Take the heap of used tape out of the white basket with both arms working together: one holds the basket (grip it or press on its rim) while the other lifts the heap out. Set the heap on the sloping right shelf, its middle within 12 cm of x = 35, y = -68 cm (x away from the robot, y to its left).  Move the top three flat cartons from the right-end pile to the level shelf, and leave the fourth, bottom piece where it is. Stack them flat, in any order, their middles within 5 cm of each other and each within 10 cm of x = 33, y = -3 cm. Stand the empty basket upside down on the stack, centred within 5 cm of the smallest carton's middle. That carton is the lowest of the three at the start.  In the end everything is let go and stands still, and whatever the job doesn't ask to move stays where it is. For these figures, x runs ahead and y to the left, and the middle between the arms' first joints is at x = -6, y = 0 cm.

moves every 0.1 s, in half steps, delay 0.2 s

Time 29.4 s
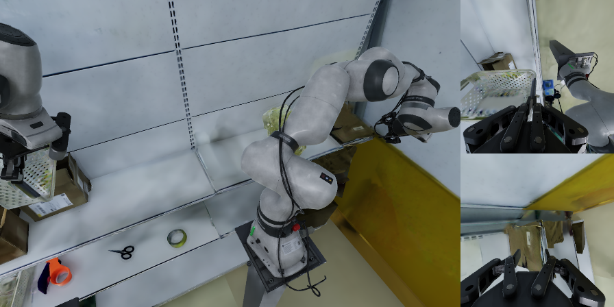C547 R677704482485574565517567428061e587596409 L376621337456589487533503406009e348554245

hold
hold
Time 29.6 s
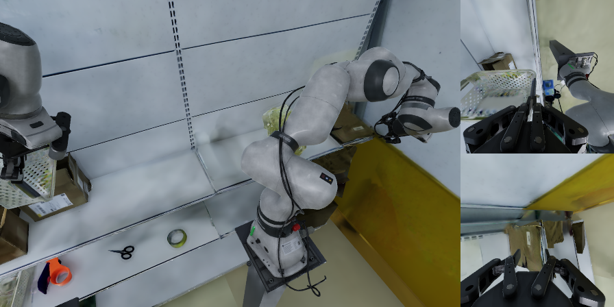C547 R677704482485574565516567428061e587596409 L376621337457589487533503406009e348554245

hold
R505514504506498501500
R509530509513498502500
R523558513524498505500
R529572518530498508500
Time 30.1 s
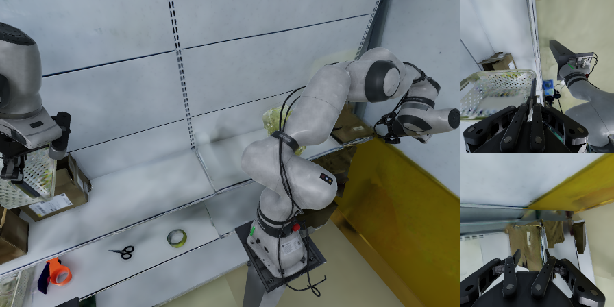C547 R677705482485572567517569429061e588597409 L376621337457589487533503406009e348554245

R526568524526498506500
R522556528521500503500
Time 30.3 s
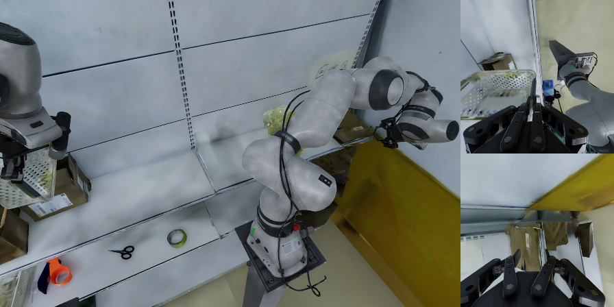C547 R679712484483566573515575436061e593603407 L376621337457589487533503406009e348554245

R508536535513500502500
R502530532509500500500
